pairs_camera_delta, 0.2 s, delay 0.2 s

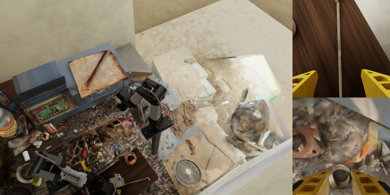R -181 51 1414, -44 11 89, 55 -75 37, 27. L -165 504 1153, 56 30 77, 23 83 -50, 62. Camera 1256, 0 -51 -86

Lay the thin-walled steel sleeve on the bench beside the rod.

R: grip=-27 | L: position x=-4 y=-12 z=+4 rotation rx=+0.3 ry=-0.3 rz=-0.8 grip=+1
